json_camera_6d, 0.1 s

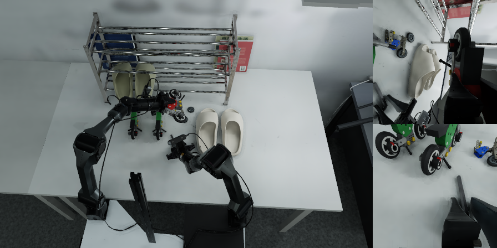R -51 104 1494, -35 -33 88, 90 -39 21, 27. L -67 -97 1389, 85 -9 51, 36 -59 -72, 23. Camera 1351, -1 -51 -86
{"right": {"position": [-0.051, 0.104, 1.494], "rotation": [-0.277, -0.857, -0.434, 0.896, -0.394, 0.206], "gripper": 0.027}, "left": {"position": [-0.067, -0.097, 1.389], "rotation": [-0.370, -0.801, 0.470, 0.365, -0.591, -0.720], "gripper": 0.023}}

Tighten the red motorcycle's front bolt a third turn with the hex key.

{"right": {"position": [-0.043, 0.088, 1.465], "rotation": [-0.255, -0.847, -0.467, 0.903, -0.382, 0.199], "gripper": 0.027}, "left": {"position": [-0.088, -0.109, 1.355], "rotation": [-0.501, -0.746, 0.439, 0.367, -0.642, -0.673], "gripper": 0.000}}
